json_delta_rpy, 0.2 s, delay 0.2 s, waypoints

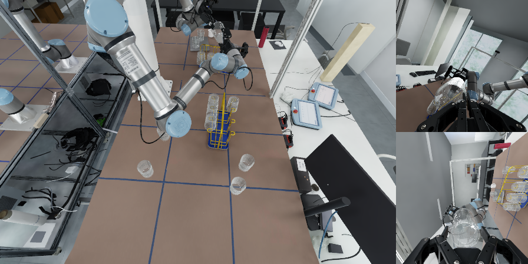R 499 -78 513, -31 94 13, -4 13 -99, 88. L 448 -26 540, 36 -92 -16, -78 -39 48, 5. Camera 403 -1122 1004, -2 57 -82, 100 5 1

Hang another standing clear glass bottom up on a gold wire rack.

{"right": {"position": {"x": -1.7, "y": 1.2, "z": 0.0}, "rotation": {"roll": -0.1, "pitch": 0.2, "yaw": -0.1}, "grip": 0.48}, "left": {"position": {"x": -1.9, "y": -2.1, "z": 0.0}, "rotation": {"roll": 0.3, "pitch": -0.2, "yaw": -0.2}, "grip": 0.51}}
